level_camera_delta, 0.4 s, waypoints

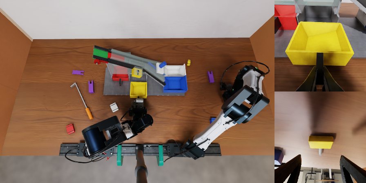R 554 846 206, 12 87 -48, 97 -1 24, 58. L -1 847 226, 3 38 92, 100 0 -3, 10. Camera 891, -1 95 32, 100 1 0

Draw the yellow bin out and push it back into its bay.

R500500500500500500501 L498497500501499500490
